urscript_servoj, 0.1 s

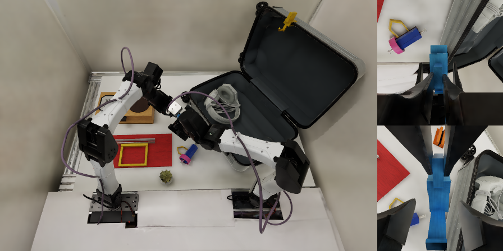R joints 55 86 63 -13 24 -12, 294 -4 188, 75 39 -53, 63 -66 41, 68. L joints -25 108 106 -70 24 -71, 324 41 219, 9 -49 -87, 64 -64 43, 12. Camera -180 5 950, 52 -2 -86, -2 -100 2
servoj([0.9682, 1.4995, 1.0982, -0.2269, 0.4148, -0.2157]) # right
rq_move(55) # right
servoj([-0.4380, 1.8848, 1.8499, -1.2179, 0.4173, -1.2352]) # left
rq_move(220) # left

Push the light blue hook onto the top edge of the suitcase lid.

servoj([0.9582, 1.5042, 1.0931, -0.2102, 0.4126, -0.2278]) # right
rq_move(52) # right
rq_move(255) # left
